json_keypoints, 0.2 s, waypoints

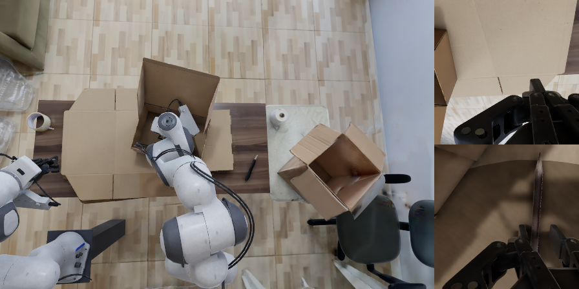R 514 -201 71, 2 -4 -100, -90 -44 0, 31. L 384 226 326, 43 -11 -90, 13 99 -6, 0. Camera 293 -276 1250, 15 -10 -98, -2 -99 10
{"right": {"points": [511.7, -195.2, 190.8, 537.1, -189.4, 70.9, 491.5, -211.7, 70.9]}, "left": {"points": [332.5, 239.2, 433.4, 385.7, 236.4, 325.4, 383.1, 216.6, 326.5]}}

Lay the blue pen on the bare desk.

{"right": {"points": [514.2, -195.2, 186.9, 538.9, -189.0, 66.9, 493.3, -211.2, 67.1]}, "left": {"points": [332.5, 239.1, 433.4, 385.7, 236.2, 325.4, 383.2, 216.3, 326.6]}}
